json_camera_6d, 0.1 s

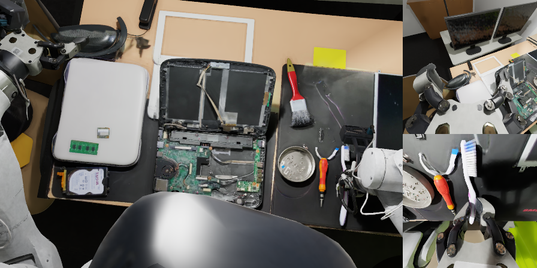R 355 122 993, 0 20 98, 99 10 -2, 12. L -259 -207 735, 48 -77 43, 87 49 -10, 120. Camera 1024, 0 -21 -98
{"right": {"position": [0.355, 0.122, 0.993], "rotation": [0.104, -0.974, 0.204, 0.995, 0.102, -0.018], "gripper": 0.012}, "left": {"position": [-0.259, -0.207, 0.735], "rotation": [0.132, -0.419, -0.898, 0.867, 0.488, -0.100], "gripper": 0.120}}

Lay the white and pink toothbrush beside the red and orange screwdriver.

{"right": {"position": [0.356, 0.123, 0.999], "rotation": [0.100, -0.974, 0.205, 0.995, 0.098, -0.019], "gripper": 0.000}, "left": {"position": [-0.259, -0.207, 0.735], "rotation": [0.132, -0.419, -0.898, 0.867, 0.488, -0.100], "gripper": 0.120}}
